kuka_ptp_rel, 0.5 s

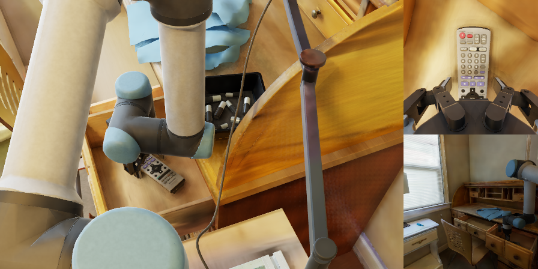R joints -209 -21 114 -181 -93 -55, 472 -117 -157, -5 -2 -100, 45 -89 0, 75. Camera -212 1 854, 57 -22 -79, -36 -93 0

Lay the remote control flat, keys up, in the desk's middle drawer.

PTP_REL {A1 0.03, A2 0.01, A3 0.02, A4 -0.03, A5 0.01, A6 0.05}
GRIP(33.4)
